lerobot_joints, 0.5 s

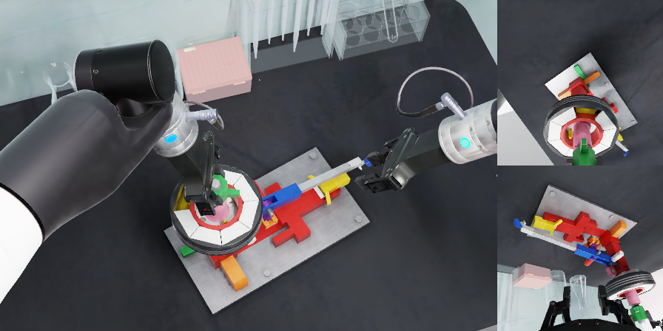R joints 118 61 -125 -100 -87 -43 -22, 457 -167 226, 24 52 -82, -75 64 18, 36. L joints -121 16 130 -71 118 -16 64, 468 44 256, -8 -27 -96, 96 -28 0, 30. Camera 93 86 1089, 42 -10 -90, -23 -97 0
{"right_j1.pos": 117.7, "right_j2.pos": 60.8, "right_j3.pos": -124.8, "right_j4.pos": -100.3, "right_j5.pos": -87.3, "right_j6.pos": -42.6, "right_j7.pos": -21.9, "right_grip.pos": 51, "left_j1.pos": -120.9, "left_j2.pos": 15.6, "left_j3.pos": 130.0, "left_j4.pos": -71.3, "left_j5.pos": 118.0, "left_j6.pos": -16.0, "left_j7.pos": 64.3, "left_grip.pos": 43}

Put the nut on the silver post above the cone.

{"right_j1.pos": 117.7, "right_j2.pos": 60.8, "right_j3.pos": -124.8, "right_j4.pos": -100.3, "right_j5.pos": -87.3, "right_j6.pos": -42.6, "right_j7.pos": -21.9, "right_grip.pos": 49, "left_j1.pos": -116.6, "left_j2.pos": 10.4, "left_j3.pos": 129.6, "left_j4.pos": -60.0, "left_j5.pos": 125.0, "left_j6.pos": 6.3, "left_j7.pos": 76.0, "left_grip.pos": 0}
